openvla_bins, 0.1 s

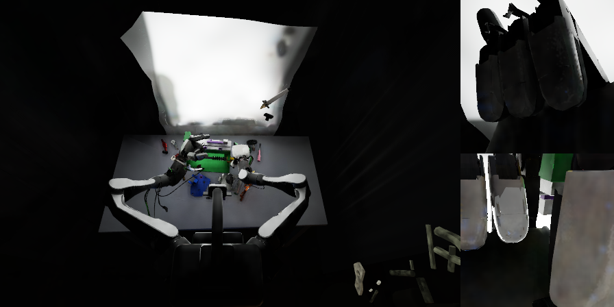R 20 35 1409, -65 18 74, -12 93 -34, 21, tips 39 98 68, 43 50 73, 26 76 4, 40 74 -8, 53 73 -26. L -114 -37 1171, 64 -45 -62, 2 -80 60, 89, tips 30 -132 73, 32 -18 78, 20 -73 12, 33 -72 -2, 47 -71 -16. Camera 1301, 2 -51 -86

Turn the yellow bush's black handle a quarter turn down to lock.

128 128 128 128 128 128 0 128 128 128 128 128 128 128 128 128 128 128 128 128 128 128 128 128 128 128 128 128 255 128 128 128 128 128 128 128 128 128 128 128 128 128 128 128
